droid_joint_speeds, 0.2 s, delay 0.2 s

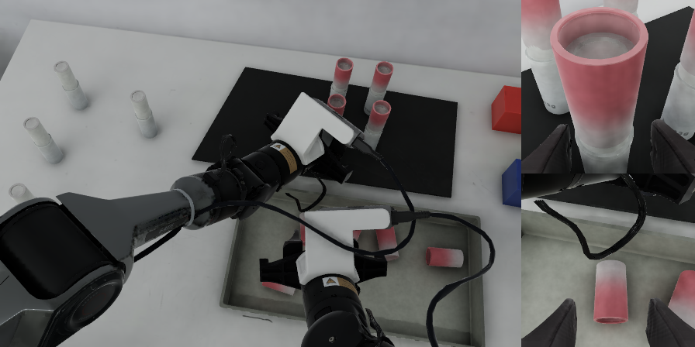R joints 52 104 -48 84 -29 -55, 334 -40 62, 74 15 -66, 21 -98 0, 38. L joints -34 135 -87 4 -18 -7, 520 -47 36, 75 -50 -44, -55 -83 1, 43. Camera 91 -12 681, 47 8 -88, 17 -99 0

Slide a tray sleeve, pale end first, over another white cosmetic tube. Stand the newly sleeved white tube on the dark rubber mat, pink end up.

[0.00, 0.00, 0.00, 0.00, 0.00, 0.00, 0.57, 0.07, -0.74, 1.01, -0.10, -0.15, 0.12, 0.50]
